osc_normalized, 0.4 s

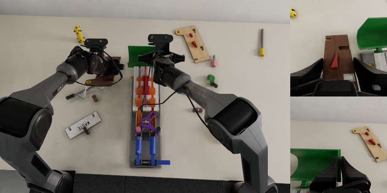R 480 -16 104, 73 1 -68, 2 -100 0, 7. L 413 182 91, 40 -11 -91, -6 -99 9, 68. Camera -3 12 840, 38 3 -93, 5 -100 -1

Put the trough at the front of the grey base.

[-0.003, 0.002, -0.003, -0.005, -0.002, 0.011, 1.00, 0.000, 0.000, 0.000, 0.000, 0.000, 0.000, -0.14]
